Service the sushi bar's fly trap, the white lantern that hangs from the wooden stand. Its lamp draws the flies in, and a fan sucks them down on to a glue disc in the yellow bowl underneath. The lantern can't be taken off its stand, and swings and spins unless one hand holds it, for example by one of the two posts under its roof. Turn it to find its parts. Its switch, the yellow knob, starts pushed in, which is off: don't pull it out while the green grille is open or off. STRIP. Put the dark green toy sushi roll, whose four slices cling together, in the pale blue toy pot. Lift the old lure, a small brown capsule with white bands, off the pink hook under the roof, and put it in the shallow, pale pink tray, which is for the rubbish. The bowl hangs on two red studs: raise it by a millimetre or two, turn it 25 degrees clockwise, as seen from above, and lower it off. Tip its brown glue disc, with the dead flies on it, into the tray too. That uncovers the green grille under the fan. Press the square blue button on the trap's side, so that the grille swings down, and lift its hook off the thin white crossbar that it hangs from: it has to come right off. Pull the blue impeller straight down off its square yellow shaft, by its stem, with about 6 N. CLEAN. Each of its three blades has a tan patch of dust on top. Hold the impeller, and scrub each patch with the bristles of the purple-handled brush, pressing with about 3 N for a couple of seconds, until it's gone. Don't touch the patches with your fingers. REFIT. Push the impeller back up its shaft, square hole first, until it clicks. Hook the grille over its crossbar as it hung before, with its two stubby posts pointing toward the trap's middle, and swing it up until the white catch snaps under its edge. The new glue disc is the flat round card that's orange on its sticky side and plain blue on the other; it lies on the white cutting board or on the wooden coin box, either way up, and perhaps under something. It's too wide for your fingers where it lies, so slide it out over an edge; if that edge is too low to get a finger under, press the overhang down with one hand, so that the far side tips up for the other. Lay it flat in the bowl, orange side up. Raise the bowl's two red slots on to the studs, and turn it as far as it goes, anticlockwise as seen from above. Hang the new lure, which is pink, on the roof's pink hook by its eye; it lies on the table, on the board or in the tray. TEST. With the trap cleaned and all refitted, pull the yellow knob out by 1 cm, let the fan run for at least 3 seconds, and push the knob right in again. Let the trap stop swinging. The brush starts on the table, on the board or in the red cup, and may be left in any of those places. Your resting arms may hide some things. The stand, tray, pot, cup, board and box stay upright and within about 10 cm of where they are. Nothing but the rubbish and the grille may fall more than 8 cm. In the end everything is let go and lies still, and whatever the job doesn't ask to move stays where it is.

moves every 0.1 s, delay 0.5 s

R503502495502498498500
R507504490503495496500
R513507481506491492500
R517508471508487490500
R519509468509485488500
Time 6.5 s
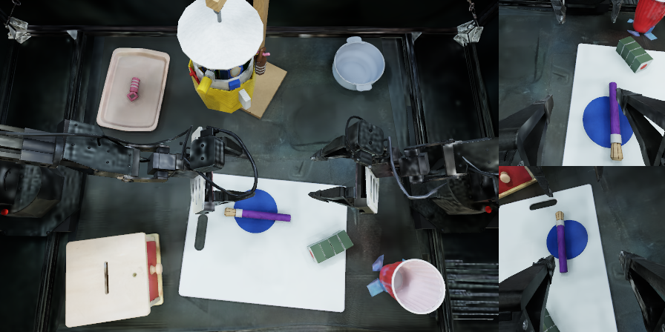C576 R530643281420560500516521596067 L503646282589546502506493400068

R518507469509484488500
R516505471507484488500
R515503471506484489500
R514503471505485488500
R514503471504485488500
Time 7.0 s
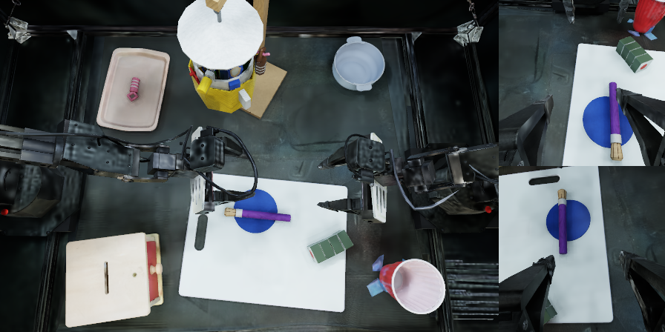C576 R536647276428569498508511599067 L503646282589546502506493400068

R513503472504485487500
R513503472503485487500
R512505472503485487500
R510505474502486488500
R506503479501489491500
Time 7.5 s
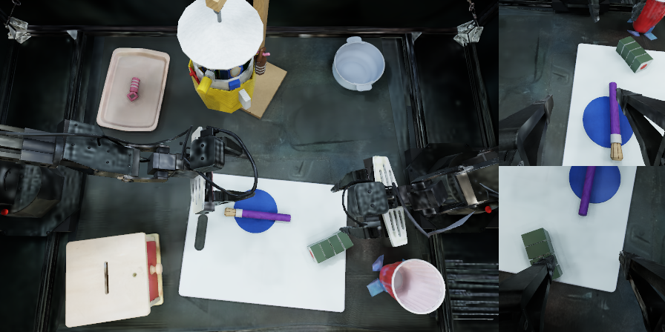C576 R545652265445583492484499599067 L503646282589546502506493400068

R500505485500494495500
R497506489499497498500
R495506491
R495504492499498500500
R495504492
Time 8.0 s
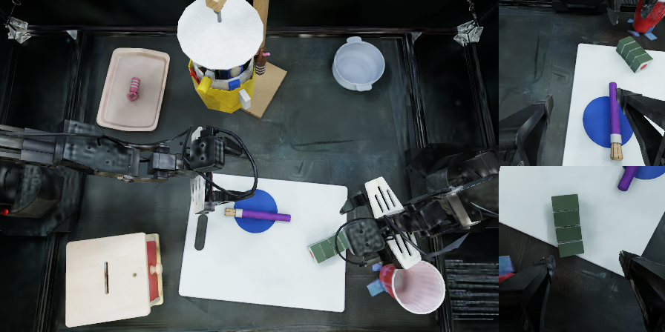C576 R552656256466593488463499593067 L503646282589546502506493400068

R496504493
R495504493500498501500
R496503492
R497501493
R497498494
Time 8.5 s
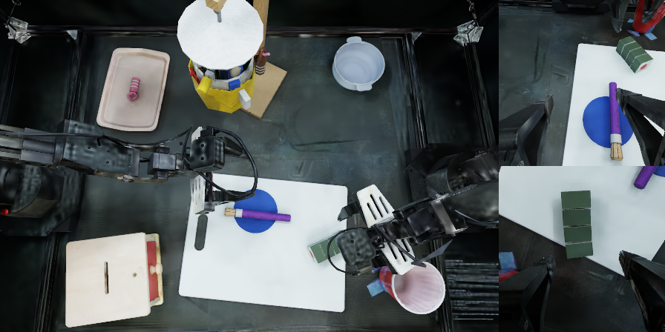C576 R552660253471595487460500591067 L503646282589546502506493400068

R498497495
R498497495
R498497495
R498497495
R498497496
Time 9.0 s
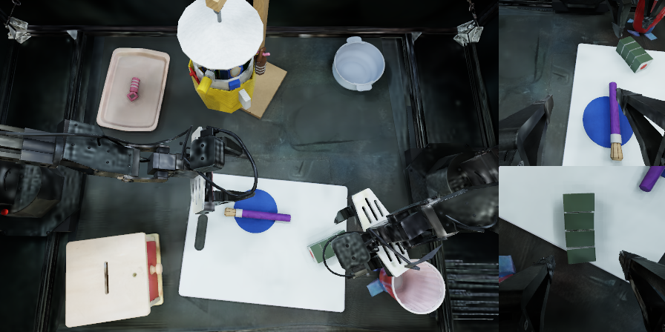C576 R551662252471595487458500591067 L503646282589546502506493400068

R498498498
R498498498
R499499499
hold
hold
hold
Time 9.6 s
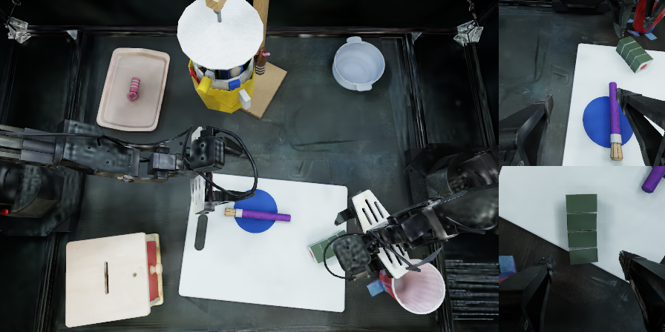C576 R551662252471595487458500591067 L503646282589546502506493400068

R498504499
R496509498
R493519496
R490527495
R490528494499501500500
R491527495
R494521496
R497516498
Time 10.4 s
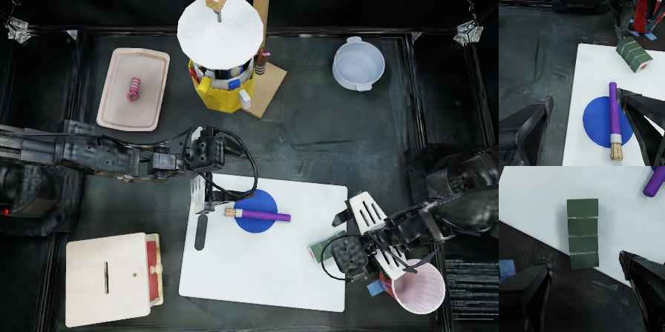C576 R550664251471595486458500591067 L503646282589546502506493400068

R499509499
R500504500
hold
hold
R501500501500500499460
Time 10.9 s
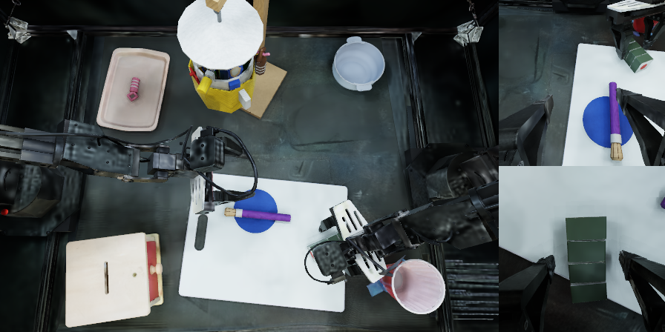C576 R546674248470594486459501591067 L503646282589546502506493400068

R501500501500500499460
R501501502501500500460
R500500501501500500465
R501500501500500500465
R501500500500500500465
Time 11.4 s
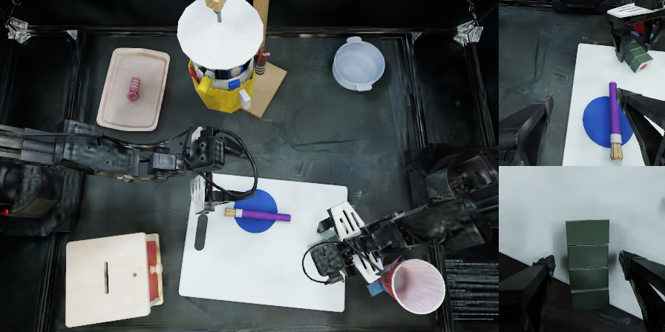C576 R545676248470594485459501591060 L503646282589546502506493400068

R501491501
R501481501
R501472510500502500490
R502468519499505501490
R504475531499508501490
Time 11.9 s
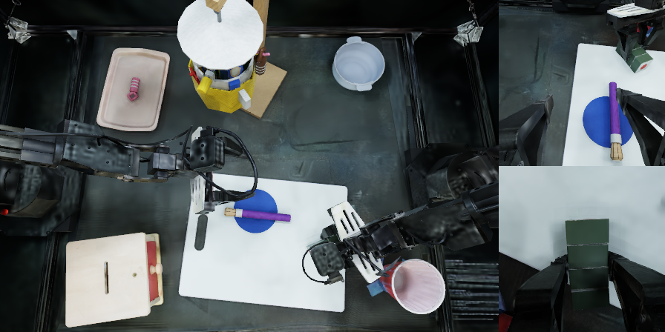C576 R545676248471595486459501591036 L503647282589546502506493400068

R505485539500510501490
R509493543500511500490
R509497533500508499490
R510498533500508499490
R512498536500509499490
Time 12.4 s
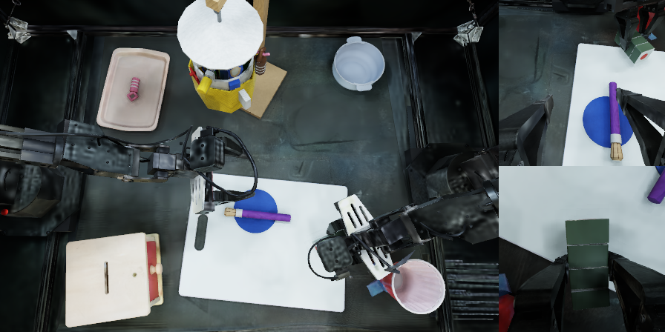C576 R547668252471595487461501592036 L503647282589546502506493400068

R512497542500511499490
R510499531500509499490
R510500531499508499490
R512500534499508499490
R513499542499512499490
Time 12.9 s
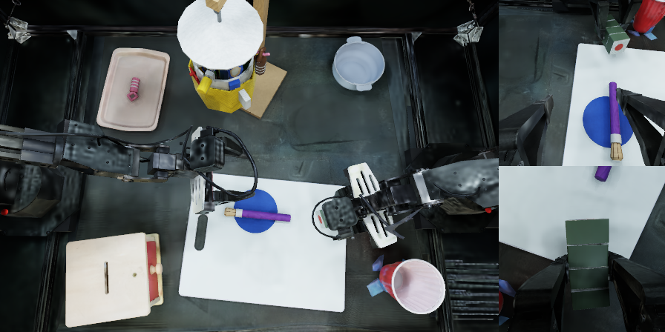C576 R549663267469594490472500596036 L503647282589546502506493400068

R511500530499510499490
R510500529499509499490
R511499532500508499490
R512499541500511499490
R510499530499509499490
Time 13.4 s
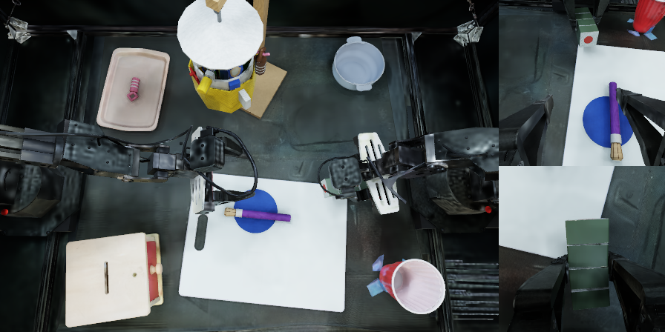C576 R552662282468594494484501599036 L503647282589546502506493400068

R508498530499509500490
R507496533499509500490
R508495541499511501490
R506496531499508500490
R505496531499509500490
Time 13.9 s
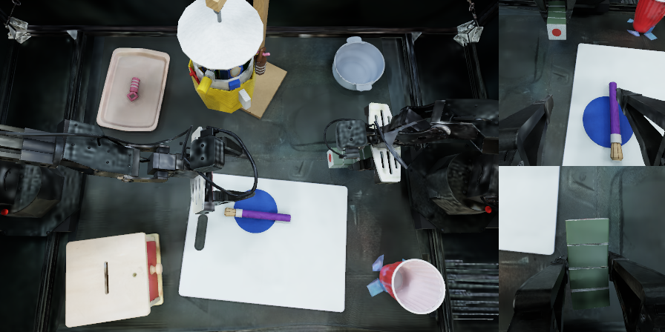C576 R556661297468595499497500600036 L503647282589546502506493400068

R505496534500509500490
R505496529500508501490
R506496531500508501490
R507496535499508500490
R505497529499508500490
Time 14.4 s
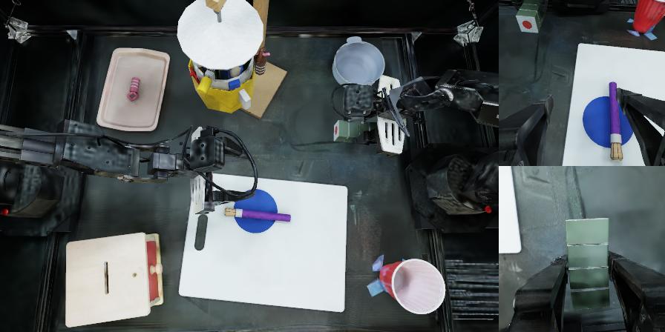C576 R559660310468595501508501600036 L503647282589546502506493400068

R506496530500508501490
R506496532500508501490
R508495539500510501490
R509496541499511500490
R508496541500511500490
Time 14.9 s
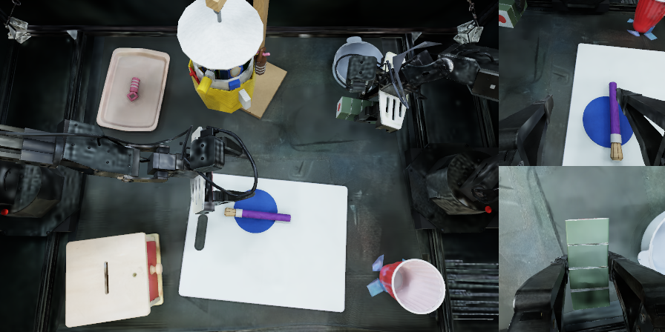C576 R562658323468595505519501598036 L503647282589546502506493400068

R508496538500510500490
R507496534500509501490
R505496522500507501490
R505497519500506501490
R504498518500506501490
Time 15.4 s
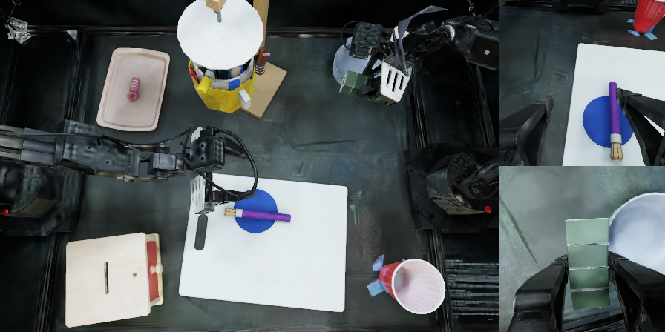C576 R564657337469595508531501595036 L503647282589546502506493400068

R504498519500507501490
R504498517500506501490
R503497515501505500490
R503498513501505500490
R503498513500504501490
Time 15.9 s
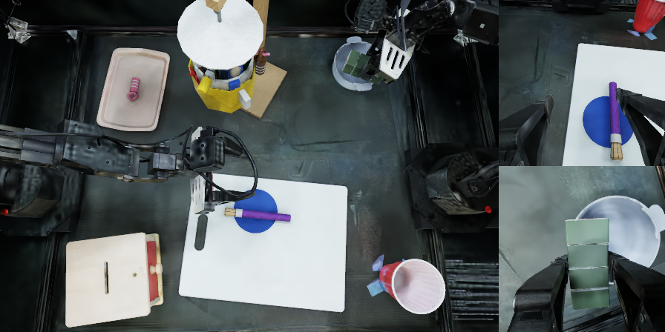C576 R566657348470595511539501592036 L503647282589546502506493400068

R503497513500504501490
R504497513501505501490
R502497509501503501490
R502498506
R501497505
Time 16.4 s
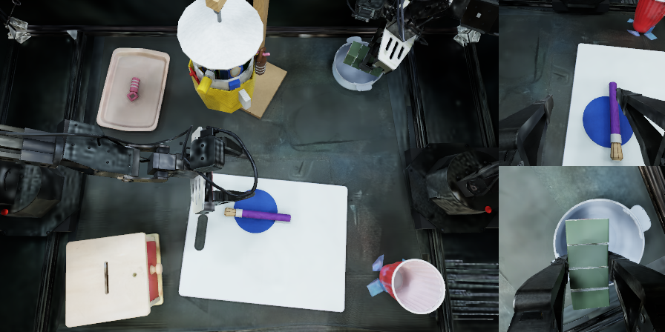C576 R567657353471595513545501589036 L503647282589546502506493400068

R501497504
R501497504
R501497504
R501498503
R500498502
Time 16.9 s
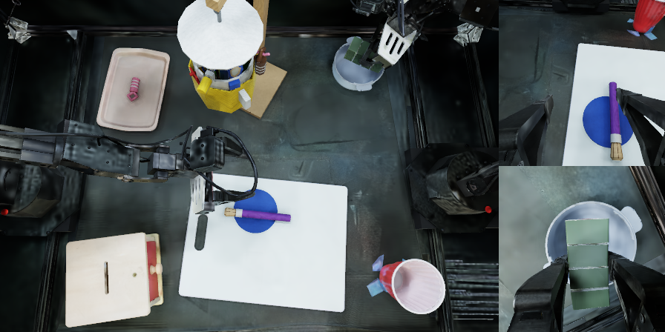C576 R568657355471595514547501588036 L503647282589546502506493400068

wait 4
R501513501
R501523502
R502528501499501499490
R503523498
R503520496
R503519494
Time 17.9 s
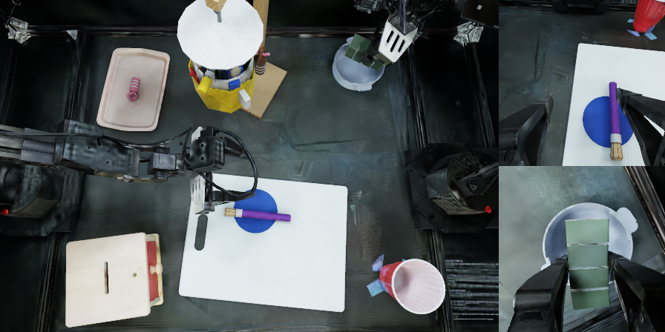C576 R568656357471594515548501588036 L503647282589546502506493400068

R503518494
R503516494
R502515494
R503514494
R503515493
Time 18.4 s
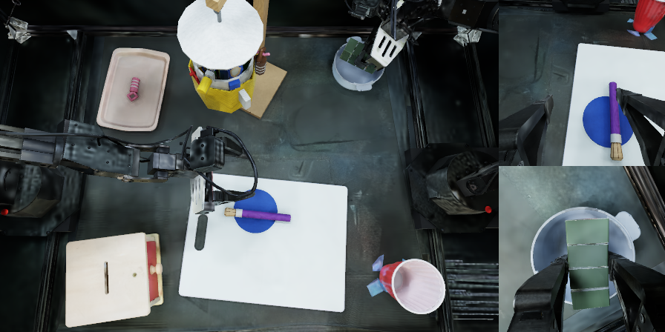C576 R568664359471594516550501587036 L503647282589546502506493400068

R503514493
R502510494
R502508494
R502506493499499499515
R503506493499499499515
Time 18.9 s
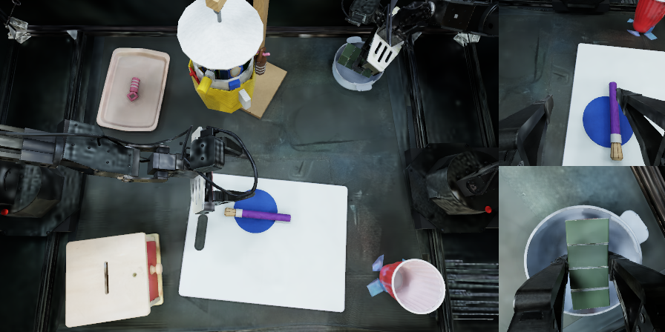C576 R568668359471594516550501587036 L503647282589546502506493400068

R503505493499499499513
R503505493
R502503495
R501502497
hold
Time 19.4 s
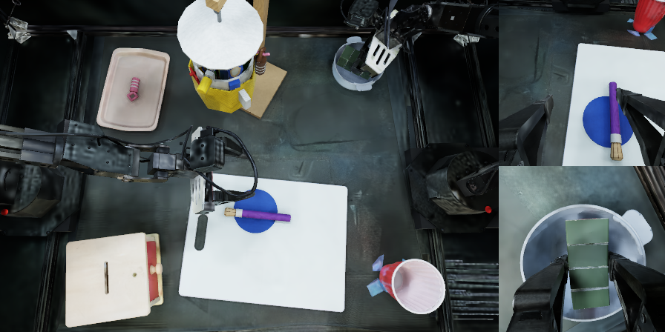C576 R568670359471594516550501587042 L503647282589546502506493400068

hold
hold
hold
hold
R503489498 L497497500499498497472
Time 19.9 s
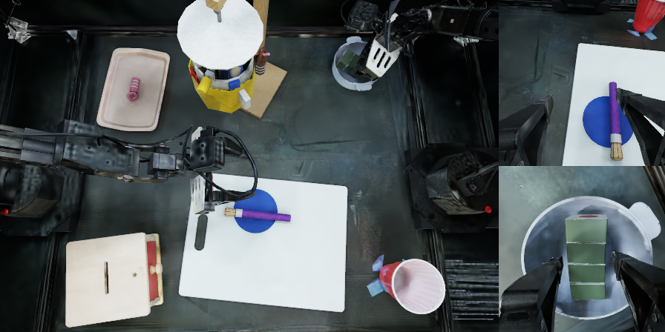C576 R568671357471595515550501587050 L503647282589546502506493400068

R506479497 L494493500498497494472
R508466496 L491486500498494490484
R510460496 L489479501498492486500
R509460498502501500500 L489479500498492487500
R500465501509500499490 L487477502500489485500
R492470502515499498490 L484474503502486484500
R482475500520496500494 L481473502504485484500
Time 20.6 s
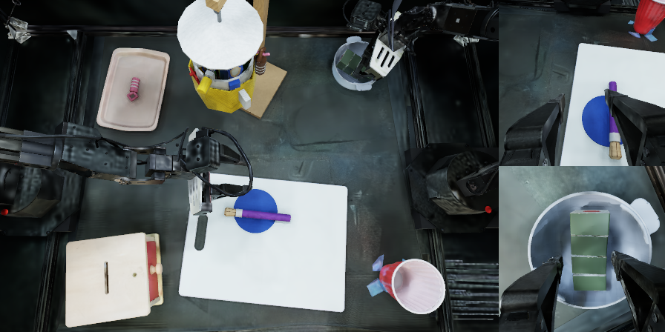C576 R570668355472595514548501588050 L501647282590544504509491401041

R478481496522495501500 L480473503505483486500
R477483496523495503500 L480475504507482488500
R475483496523494505500 L480475504507481490500
R474482496521493509500 L481477504507480492500
R473482495520493512500 L482479504507479494500
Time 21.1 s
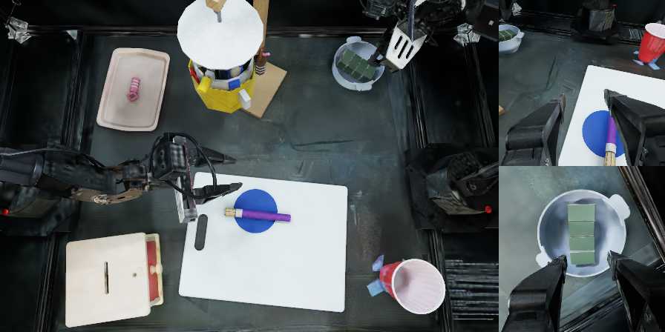C576 R571654355473593525549491587041 L496639281595525518522490403040

R473481495517493514500 L485480502506479495500
R471481494515491516500 L486481502504478496500
R471480494514490517500 L487482502502478498500
R470479493513491518500 L488483501501478499500
R469479492511490519500 L489485501500478500500
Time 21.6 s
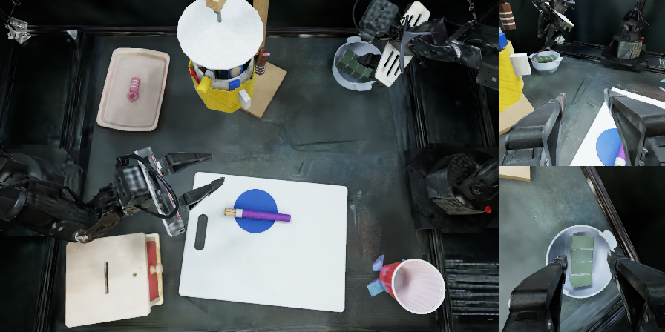C576 R563647353466580549544468584041 L488630282590509543543495410040

R469479491510490520500 L489486500498478500500
R469480491507488519500 L490487500497479500500
R469482491504487519500 L490487500495479501500
R470483491501486518500 L491487499494479502500
R473483493499486518500 L492488499493480502500
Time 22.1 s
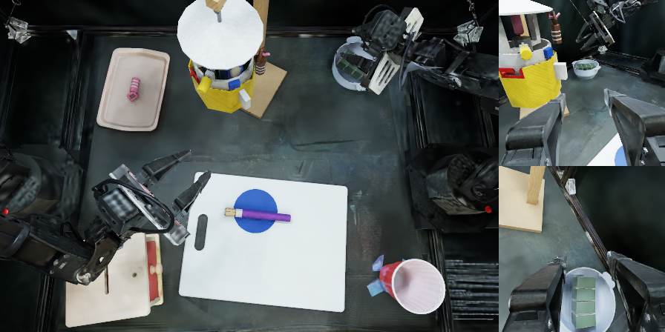C576 R551638351441553561544459580041 L480623283569502573573500431040

R475483495496485517500 L496491500495487500500
R475481496495483516500 L500494500498494499500
R476480497494482514500 L502496501
R477481497494482513500 L502497502
R478482497493481511500 L502496502
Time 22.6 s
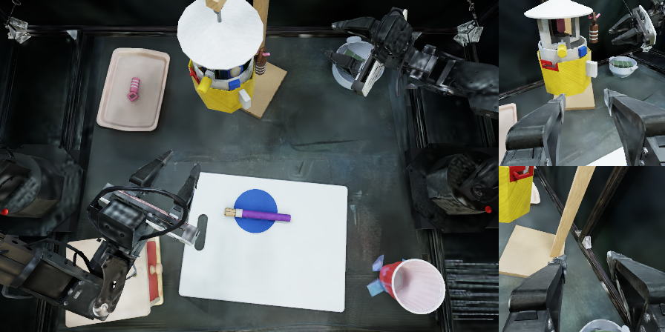C576 R537629347418528551541466585041 L475618283542509590591500458040

R479483497493480510500 L502496502
R480483498493479508500 L502496502
R481484498493479507500 L502497502
R483484497493479505500 L501498501
R484484497494478504500
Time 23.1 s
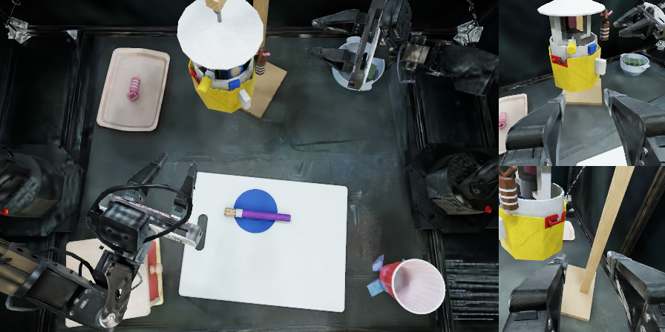C576 R527623343404512525523483596041 L474617282534512593594500465040

R487487499496481502500
R489489500498485502500
R491490501499487501500
R491490500499488501500
R488491500499491501500
